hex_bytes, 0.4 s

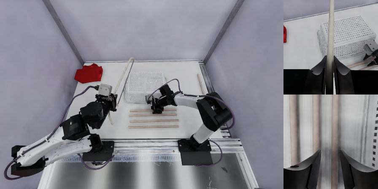R 69 828 360, -70 71 -3, -2 2 100, 35. L -148 544 319, 27 18 94, 96 0 -28, 11. Camera 860, -1 86 51, 100 2 0

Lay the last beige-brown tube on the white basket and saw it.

7CD8A2469596807A44939800800800800800800FFF
